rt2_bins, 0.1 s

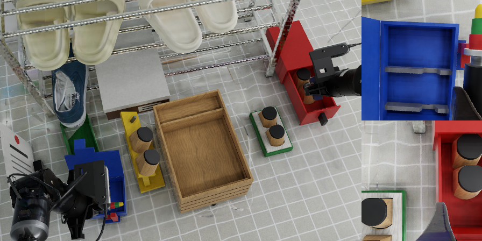R 442 -368 158, 49 2 -87, 5 -100 0, 54. L 273 226 115, 3 -26 -97, -100 8 -5, 16. Camera 19 79 997, 43 -10 -90, -22 -98 0

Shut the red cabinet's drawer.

0 123 126 123 128 123 128 117 131 129 120 128 128 128 255
